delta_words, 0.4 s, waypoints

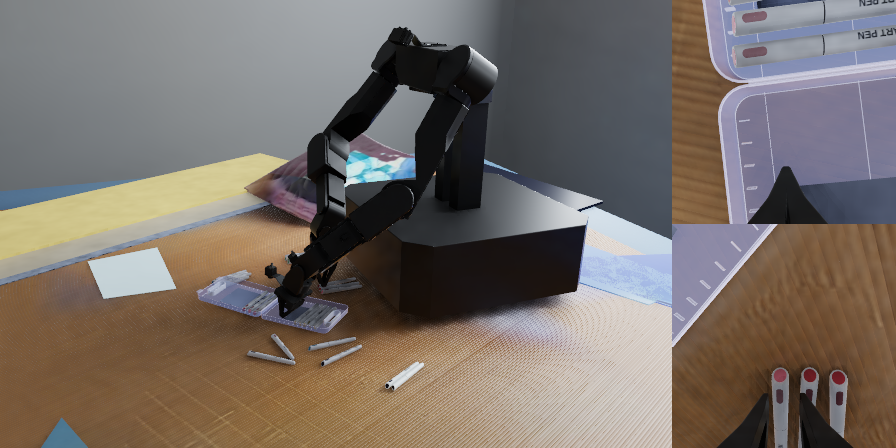R -40 840 1795, 0 100 0, -35 0 94, 19. L -149 866 1635, -39 90 18, 53 6 85, 0. Camera 881, 0 34 94, 100 0 0

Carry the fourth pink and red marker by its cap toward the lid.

R right 8 down 7 near 2 tipaway 0 close 1 L right 6 down 5 tipright 2
